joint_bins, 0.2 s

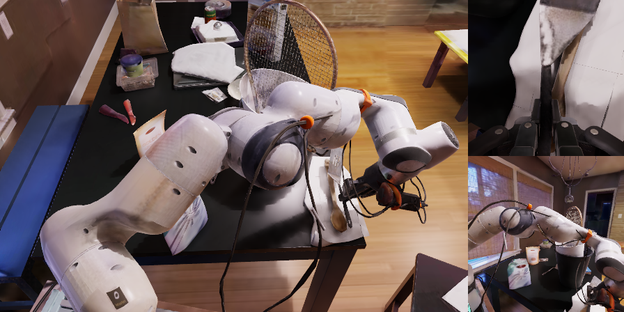R joints -37 58 -25 -67 41 95 -88, 472 -470 75, 7 49 -87, 36 -82 -43, 13. Camera -227 -269 903, 69 13 -71, 19 -98 0

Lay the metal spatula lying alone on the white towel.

125 137 130 139 128 126 131 0
